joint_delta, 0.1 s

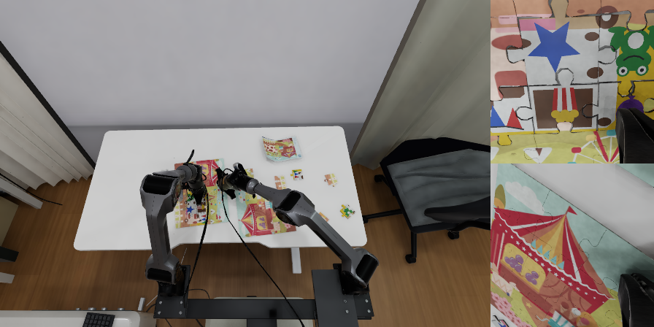R joints 50 156 -126 -3 34 108, 395 164 16, 31 36 -88, -75 -47 -46, 0. L joints -10 121 -62 4 33 -110, 342 249 27, 1 0 -100, 99 11 1, 0. Camera -142 33 1144, 50 2 -87, -1 -100 -2

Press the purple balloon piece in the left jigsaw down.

R500507511500485507500 L502492499492509509500
